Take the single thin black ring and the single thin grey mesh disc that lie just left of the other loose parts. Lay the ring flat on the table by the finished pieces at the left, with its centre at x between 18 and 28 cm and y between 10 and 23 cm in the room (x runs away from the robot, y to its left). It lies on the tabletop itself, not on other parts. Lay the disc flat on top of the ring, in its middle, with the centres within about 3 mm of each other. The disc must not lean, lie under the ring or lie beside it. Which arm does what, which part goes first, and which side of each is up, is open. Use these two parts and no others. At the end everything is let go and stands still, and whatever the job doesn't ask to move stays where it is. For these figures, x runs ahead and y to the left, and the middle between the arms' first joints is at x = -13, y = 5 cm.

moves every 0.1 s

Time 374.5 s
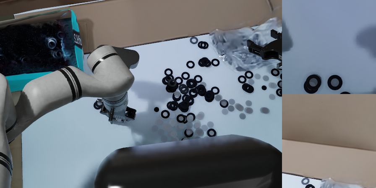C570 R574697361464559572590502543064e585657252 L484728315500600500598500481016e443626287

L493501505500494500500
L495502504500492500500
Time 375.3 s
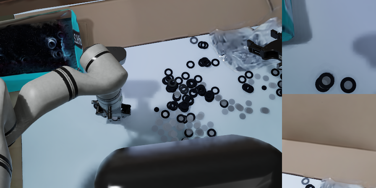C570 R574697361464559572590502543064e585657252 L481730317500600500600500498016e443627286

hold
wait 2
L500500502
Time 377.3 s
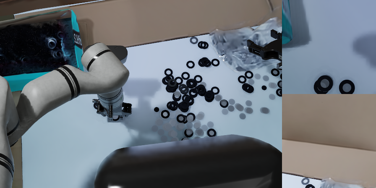C570 R574697361464559572590502543064e585657252 L482730318500600500600500498025e443627286

L499490500
L499477496
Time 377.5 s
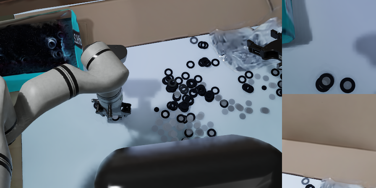C570 R574697361464559572590502543064e585657252 L481728317500600500600500498025e442626287

L500466492
L498463485
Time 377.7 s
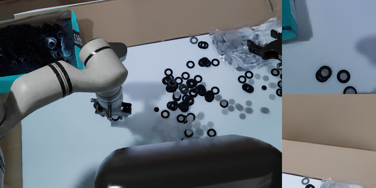C570 R574697361464559572590502543064e585657252 L482720314500600500600500498025e439623287

L497465480
L498480487
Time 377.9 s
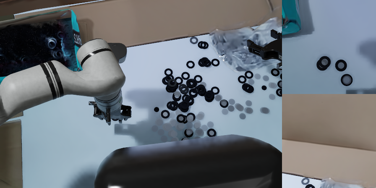C570 R574697361464559572590502543064e585657252 L482714311500600500600500498025e435620288

L497495497
hold
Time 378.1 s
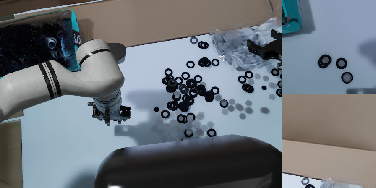C570 R574697361464559572590502543064e585657252 L481713310500600500600500498025e435619288

hold
hold
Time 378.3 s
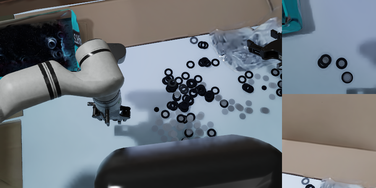C570 R574697361464559572590502543064e585657252 L481714310500600500600500498025e435619288

hold
hold
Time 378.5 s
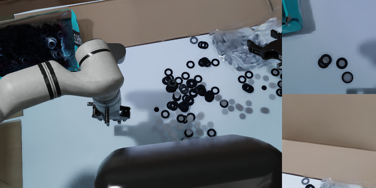C570 R574697361464559572590502543064e585657252 L481714310500600500600500498025e435619287

hold
hold
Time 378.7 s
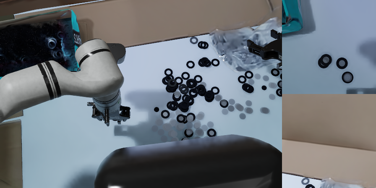C570 R574697361464559572590502543064e585657252 L481714310500600500600500498025e435619287

hold
hold
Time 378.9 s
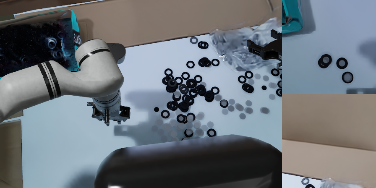C570 R574697361464559572590502543064e585657252 L481714310500600500600500498025e435619287

hold
hold
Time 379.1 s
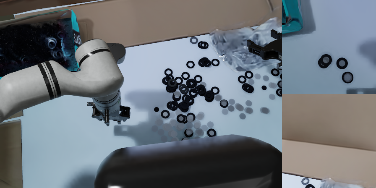C570 R574697361464559572590502543064e585657252 L481714310500600500600500498025e435619287

done
